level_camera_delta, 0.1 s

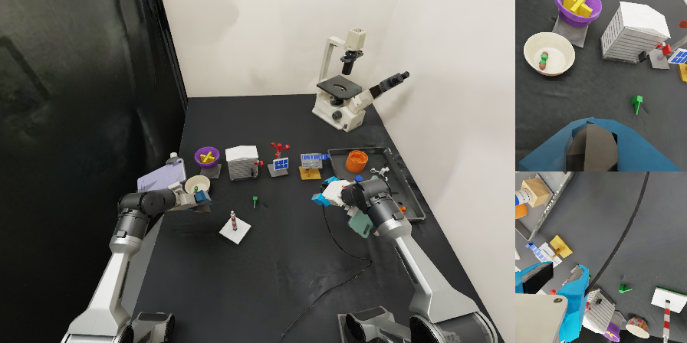R 210 669 487, -6 80 60, -62 44 -65, 40. L -192 658 477, 24 71 66, 92 -37 7, 40. Camera 858, -1 75 66, 100 1 0

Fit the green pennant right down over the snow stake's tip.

R483509508498512505501 L472467487514495494501
